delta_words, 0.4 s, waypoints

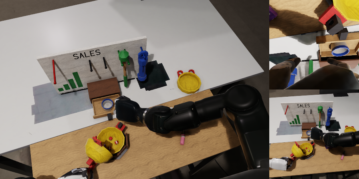R -35 776 368, -6 86 50, -99 0 -11, 51, tips -31 75 171, -33 144 178, -32 98 117, -52 101 114, -69 103 109. L -159 809 142, 41 54 73, 87 -1 -49, 7, tips -7 95 171, -7 128 182, 6 98 122, 25 101 123, 44 103 122. Camera 862, 0 87 50, 100 0 0

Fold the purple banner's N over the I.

R right 50 near 20 tipaway 2 cw 12 tipright 1 open 6t500501500i500499500 L left 1 down 1 tipaway 0 close 7i500500500
